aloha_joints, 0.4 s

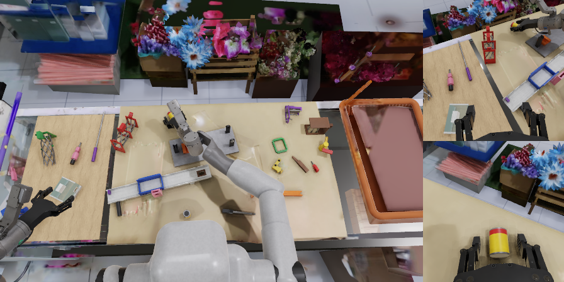R joints 63 4 -76 -58 73 23 -26, 656 122 17, 77 41 -50, 48 -88 2, 55. L joints 73 44 -109 -122 -59 58 -64, 256 430 257, 75 -31 -59, -37 -93 2, 72. Camera 41 -40 1125, 40 -1 -92, -3 -100 -1
[1.280, 0.774, -1.906, -2.133, -1.027, 1.017, -1.114, 1.00, 1.097, 0.069, -1.334, -1.020, 1.282, 0.405, -0.462, 0.76]

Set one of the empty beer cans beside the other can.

[1.280, 0.774, -1.906, -2.133, -1.027, 1.017, -1.114, 1.00, 1.102, 0.054, -1.338, -0.991, 1.278, 0.399, -0.447, 0.75]
